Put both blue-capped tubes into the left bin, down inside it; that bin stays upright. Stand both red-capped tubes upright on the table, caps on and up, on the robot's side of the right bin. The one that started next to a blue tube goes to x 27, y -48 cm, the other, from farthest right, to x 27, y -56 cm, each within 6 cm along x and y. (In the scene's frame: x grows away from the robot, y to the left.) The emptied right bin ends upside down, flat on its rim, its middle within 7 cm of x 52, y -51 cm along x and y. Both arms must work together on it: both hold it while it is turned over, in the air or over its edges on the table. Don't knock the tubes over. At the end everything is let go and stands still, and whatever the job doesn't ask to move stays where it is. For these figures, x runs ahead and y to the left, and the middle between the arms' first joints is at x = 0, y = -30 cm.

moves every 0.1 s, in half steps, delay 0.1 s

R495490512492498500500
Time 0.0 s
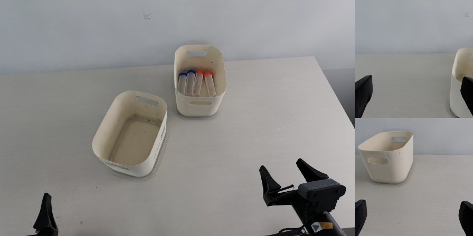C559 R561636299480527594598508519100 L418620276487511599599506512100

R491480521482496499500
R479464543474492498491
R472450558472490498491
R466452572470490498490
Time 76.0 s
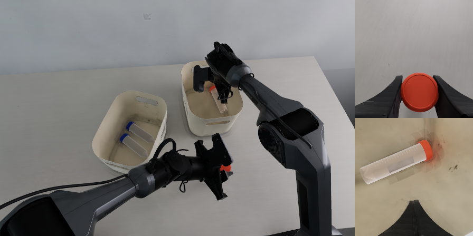C559 R539655379527589537502461592000 L532659304571567522531499405034

R502508506502502492500 L500504498498500500514
R502504506 L500502498500500500506
R502500506 L500502500500500500522
R502498504 L500502500500500500515
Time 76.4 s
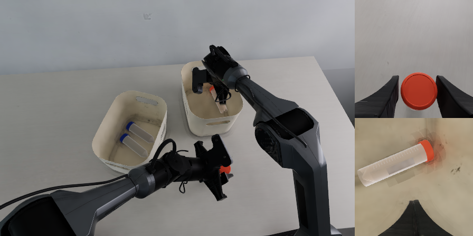C559 R539657380529588537501461592000 L532659304571567522531498405047

R502498504 L500500500500500500509
R502498504
R502498504
hold
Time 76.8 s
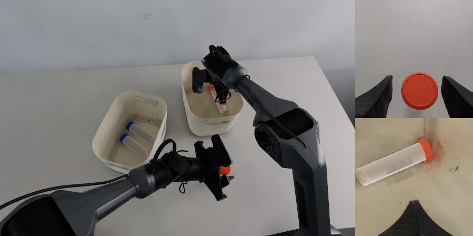C559 R539656380530588538501460592000 L532660304571567522531499405056

hold
hold
hold
R500512502500498496500 L490486497
R500524504498496492500 L480472493
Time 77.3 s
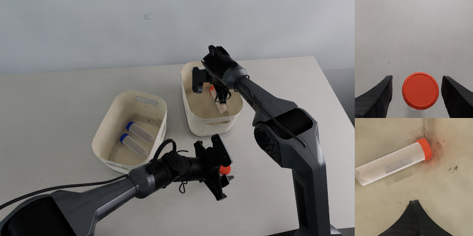C559 R539657380531587538501460592000 L532660304571567522531499405056

R504544508497496486500 L466448494498500498500
R508558508495494482500 L456424499496498496500
R506542508497496486500 L466438500
R509540511497498488500 L463444520491490491500
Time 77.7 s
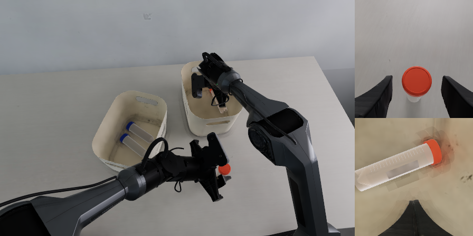C559 R540665381538585536495463593000 L527652303571567522532498405056

R513540513497502488500 L460448534485484487500
R515546511499502490500 L453442541479480483500
R516550505498502494500 L451436549477478479500
R512542503 L453430551477478477500
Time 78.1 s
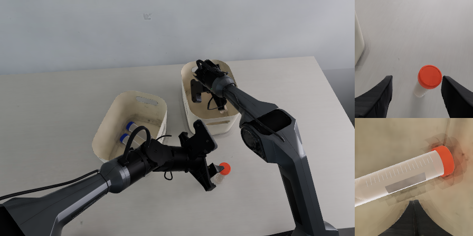C559 R542671382543584535494465593000 L521646308573564523540486410056

R508536500 L455426551479478477500
R506524502 L453424549479478475500
R506516502 L453422549479478475500
R504510502 L451422547477480475500
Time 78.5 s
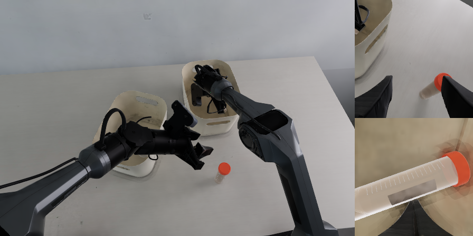C559 R542675382543583535494465593000 L513637317577559525549471418056

R502508500500498504500 L451422545477478475500
R496508498497496510500 L449424543480478473500
R488506497497494516500 L447424543480478473500
R478500497499492522500 L447424543480480473500
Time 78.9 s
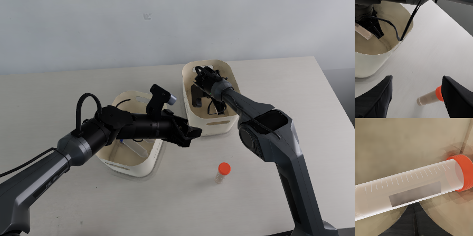C559 R542677382541585534494465594000 L505629324580553528555454430056

R470494496498490528500 L447422543480480473500
R466492496498488530500 L445424541482480471500
R466492496498488530500 L445424541482480471500
R468494494498490528500 L444424539482480471500
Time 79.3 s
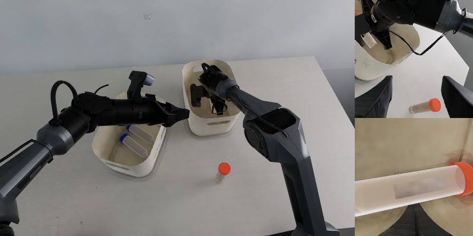C559 R538677381527590534494466594000 L497620331583545532555439443056

R470494496500490526500 L444422539482480471500
R476492497501492520500 L444424539482480471505
R484488499501494514500 L443426541484482471505
R490480501501498510500 L460444526489488479500
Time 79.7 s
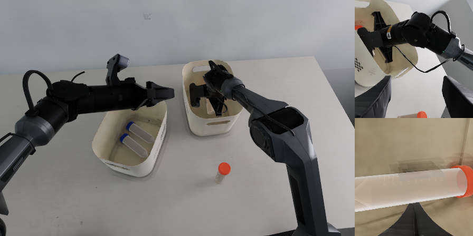C559 R534677380516593534494466594000 L488610339584537539552426457060

R494472502502498506500 L479466513495496488500
R496450500503504512514 L494484502498500494500
R496430498503510520506 L498488500
R498434494505524520505 L496490502
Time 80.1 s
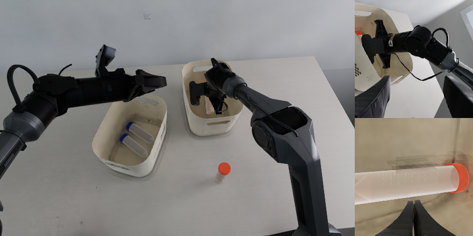C559 R534672380513593536497465593008 L486607340585534540550423460060

R499452490507536518500 L496490500
R499466490507544516506 L496490502
R497474488507546514506 L498492502
R499476484507546512508 L498496502
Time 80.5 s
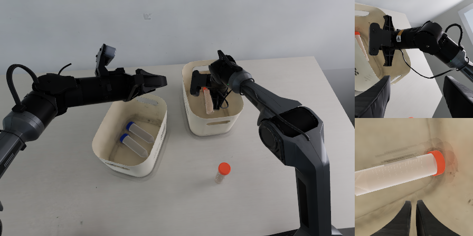C559 R534666380512592536520462590011 L486606340586533540549423460060

R499476484507546512506
R499476484507546512507
R499476484507546512505
R499476484509546511507
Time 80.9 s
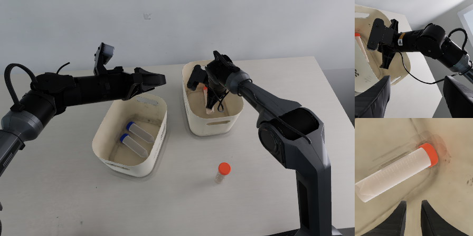C559 R533663378516592537544460580020 L485606340586533540549422460060

R501476484509546509505
R501478484512546507507
R501478484512546507505
R501476484514546507506
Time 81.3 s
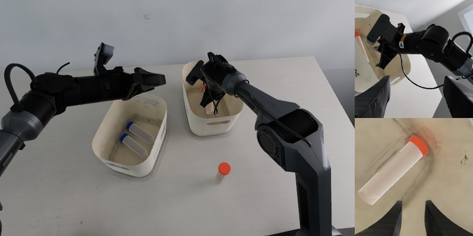C559 R533661376523590538565457563028 L485606341586533540549422460060

R501476484514546507500
R501476486514546505507
R501476486514546505505
R503480490510532505500
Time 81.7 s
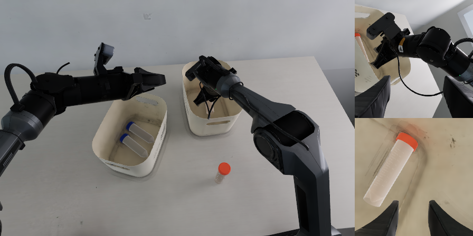C559 R533658374530588538579455542035 L485606341586533540549422460060

R502488494506518502500
R500492498502506500500
R500492500
R500494500
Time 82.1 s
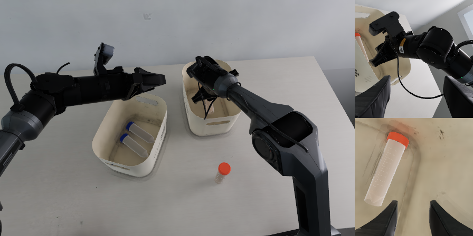C559 R533657373532587538582455534035 L485606341586533540549422460060

R498496500
hold
hold
hold
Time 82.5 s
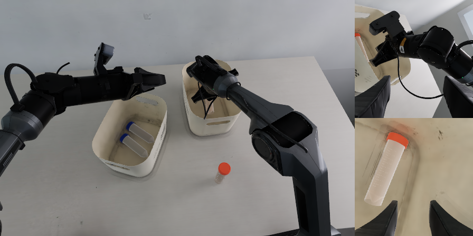C559 R533657373532587538582454534035 L485606341586533540549422460060

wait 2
R500504500500506506500
R500506500501514512500
R498514498501524520505
R498522498500532526505
R496530500500540528500
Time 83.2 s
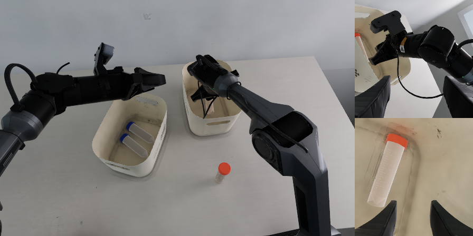C559 R533657373530588536588460526039 L485606341586533540549422460060

R496534500500542528500
R492538500498544528500
R492540500498544526500
R488542501496544526500
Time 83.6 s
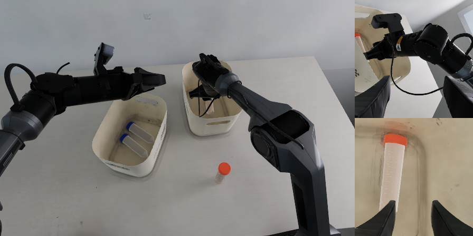C559 R531663373526592530596472504040 L485606341586533540549422460060

R488546501496544528500
R486550503494544528500
R484552505492544530500
R485552509493534524500
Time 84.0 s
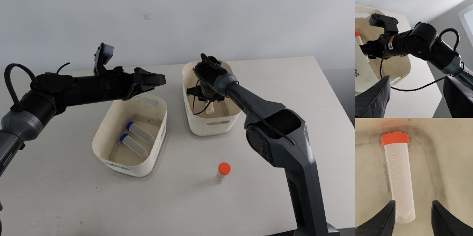C559 R529670374520595524597485481040 L485606341586533540549422460060

R491550509493524518500
R495544510495514512500
R498530506496508508500
R500524506498506506500
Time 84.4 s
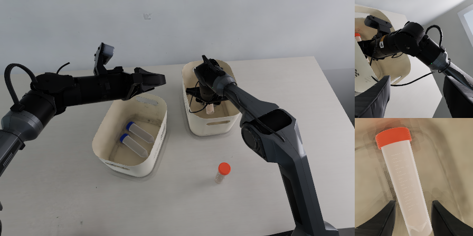C559 R528677375516597519595489472040 L485606341586533540549422460060

R500520506
R500520508
R500522508
R499520510
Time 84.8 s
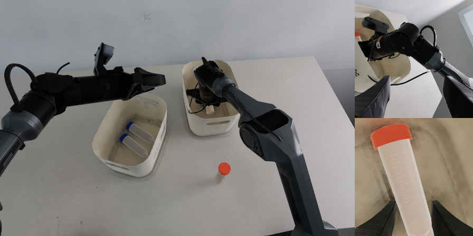C559 R528680375516597518595489471040 L485606341586533540549422460060

R499520510
R499514510
R500510508502502504493
R500512506502502504493
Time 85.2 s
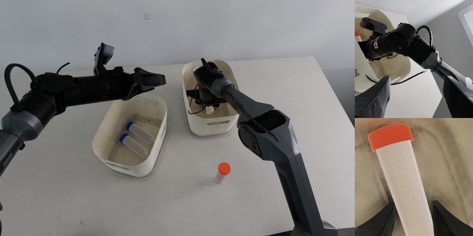C559 R528681376516597518595489471037 L485606341586533540549422460060

R500512506502502504487
R500512504500500504491
R502512502500500504471
R502510502500500502472
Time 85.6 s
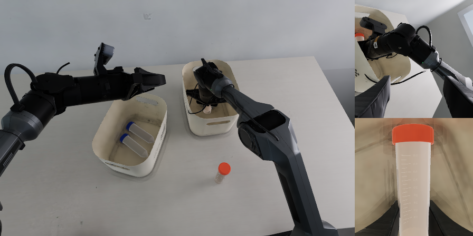C559 R528681376515597519595491470028 L485606341586533540549422460060

R502510500500500502473
R502510498498500500473
R502510496498500500473
R500508496
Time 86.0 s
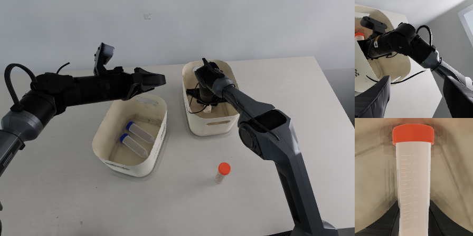C559 R528681377514597519595492470028 L485606341586533540549422460060

R500508496
R500508496
R500508496
R500506498
R500506498
R502506498
R502506498
R500506498
R500506498
R500504498
R500504498
R500504498
R502504498
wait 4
R502480498 L504502502
R500456498 L508502502
R500428496504500500490 L514504505
R500402496510498501490 L518502507
R500382496514498503490 L519500509
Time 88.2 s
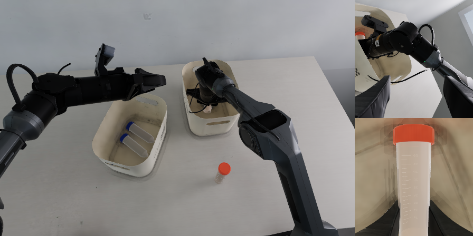C559 R528680376515597518595491470028 L486607341586533539548422461060

R496360500524496503490 L521498509
R494352502530494502490 L521496511
R494356500532494502490 L521494511502500500500
R494356508532486498490 L521494511
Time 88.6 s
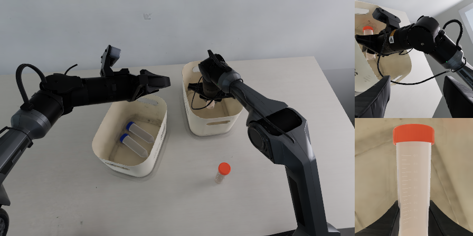C559 R529666374514596524595493471028 L489609342586534538548422460060

R491356511530480496490 L521494511
R493360512528476494490 L521496509
R496360508528468494490 L523498509
R500356504531460492490 L525500512
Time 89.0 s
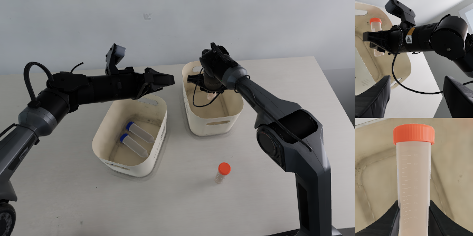C559 R528653375513593535598494481028 L491609343586533538548422460060

R512378501530454498490 L527500514
R520400501528450504490 L527500514
R524420495525450510490 L527500514
R519428489523450513490 L527498514
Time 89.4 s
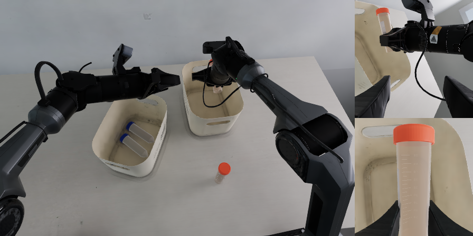C559 R531644374502590544600495506028 L495611345586534538548422460060

R509428481525448514490 L529500514
R501426478529448512490 L529498512
R496424474531448512490 L527500512
R492424469533450510490 L527498512
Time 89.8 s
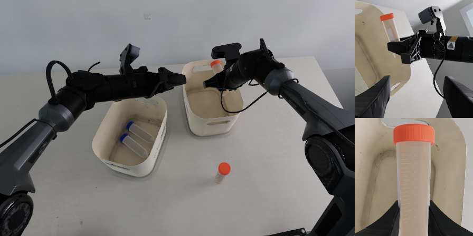C559 R534642369483587547595501533028 L499612346586534538548422460060

R488426465536450508490 L527498514
R486428463538450506490 L529498514
R484430463540452504490 L529500514
R484434463540452504490 L527500512
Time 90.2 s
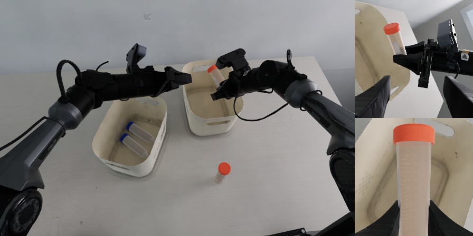C559 R532640362466580549582501557028 L502613348586533538548421461060

R487438477532468504490 L519498509
R485440479530470504490 L520496507
R483442479528472504490 L520496507
R483442479530470502490 L520496507
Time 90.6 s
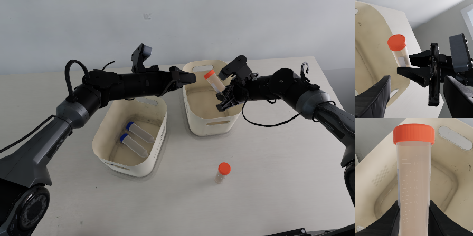C559 R531638357455574549571496570028 L505614349586533538548421461060

R487444485526478504490 L516494505
R487446485522482503490 L514494505
R485446485522482505490 L514494505
R483448483522480505490 L514494507
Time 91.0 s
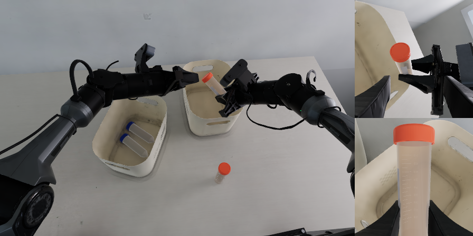C559 R530637355450570550564492576028 L506615350586534538548421461060

R481448481522478505490 L516496505
R481446481522478505490 L516496505504498500500
R483448483518482503490 L514494505
R485448489516488503490 L510492503
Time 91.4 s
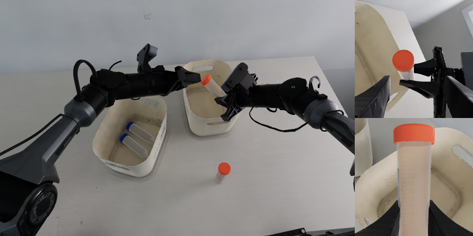C559 R529637353445567549557488581028 L508616351586534538548422461060

R487450491514492503490 L508488502
R488450493512494505490 L508488502
R488450493512494505490 L508488502
R490450495512494505490 L506490502
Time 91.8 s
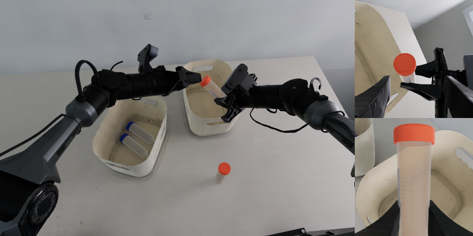C559 R528636353444566550557487581028 L508616351586534539548422461060

R490458495510494503490 L504492500
R494472500506496502490
R496484502
R498492502
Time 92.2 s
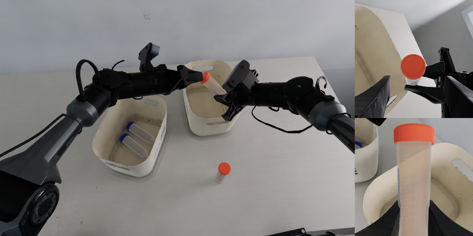C559 R527631352442564551555485582028 L509615351586533539548422460060

hold
hold
hold
hold
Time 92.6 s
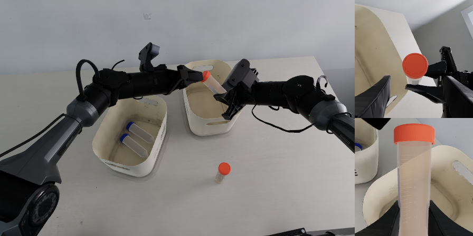C559 R527631352441563551555485582028 L509615351586533539548422460060

hold
L508504504
L517508511502498500500
L531514518502498500495
L537522520502498500495
L535522520
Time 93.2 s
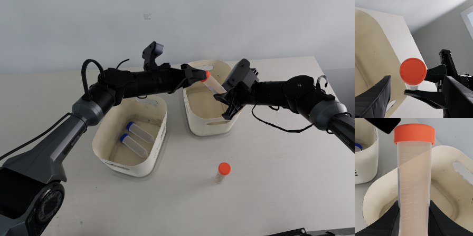C559 R527631352441563551555485582028 L513616353586532540548423458056

L527520516498498500494
L521516513498498500495
L517512511
L515512511
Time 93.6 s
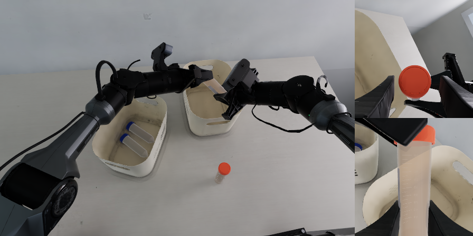C559 R527631352441563551555485582028 L517618355586532541548423458052

L515512509
L515512509
L512512507
L506510504498500500491
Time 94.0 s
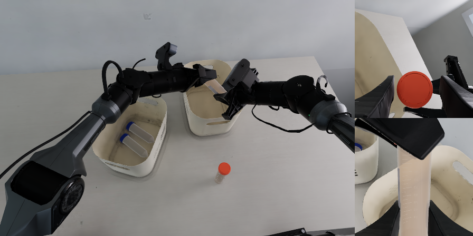C559 R527631352441563551555485582028 L520619357586532541548423458052

L502508504498500500491
L502506502498500500483
L500506502498498500487
L502504500498500500463
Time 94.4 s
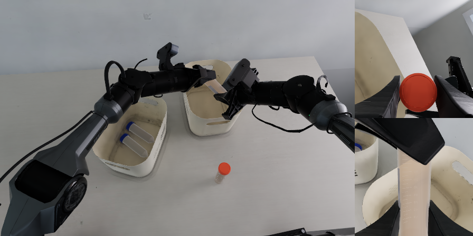C559 R527630352442563551555484582028 L520619357585532542549423458034

L502502498498500500467
L502502498498500500468
L502502498498500500468
L502502498500500500468
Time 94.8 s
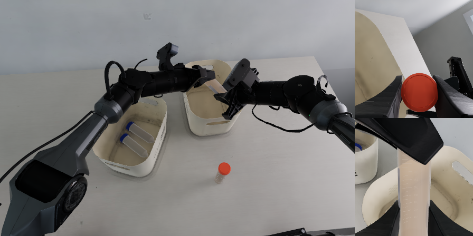C559 R527630352442563551555484582028 L520619357585532542549423459034

hold
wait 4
R500502500500500500523
R500500500500500500523
R506494494500500500519
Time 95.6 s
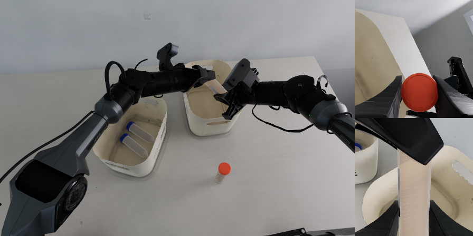C559 R527630352442563551555484582047 L520620357585532541549423459034

R511490489 L498498502
R525476477 L494496506
R538466468 L494496506
R546462461 L494498506
